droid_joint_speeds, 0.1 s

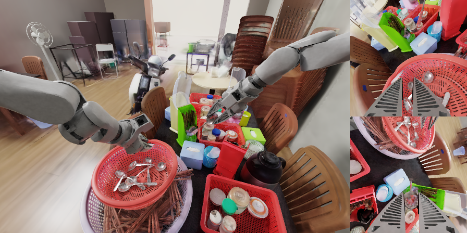R joints 86 -50 -152 -102 23 15 34, 583 -144 356, 30 42 -86, 64 57 51, 35. L joints -86 62 155 -143 -90 33 30, 487 149 280, 55 -22 -80, -75 -56 -36, 25. Base. Camera 53 25 746, 81 1 -58, 1 -100 1

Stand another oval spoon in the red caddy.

[0.03, 0.12, 0.00, 0.08, -0.01, -0.01, 0.16, 1.00, -0.04, 0.04, 0.00, 0.06, -0.28, 0.09, 0.00, 0.78, 0.000, 0.000, 0.00]
